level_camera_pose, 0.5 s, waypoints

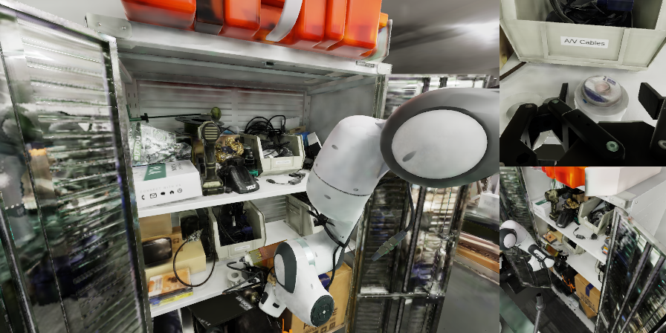R 17 500 651, -41 31 86, 90 -2 44, 79. Camera 545, 0 21 98, 100 0 0
R504625413459531586590498544079

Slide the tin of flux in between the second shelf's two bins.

R503628415462549578590500544079
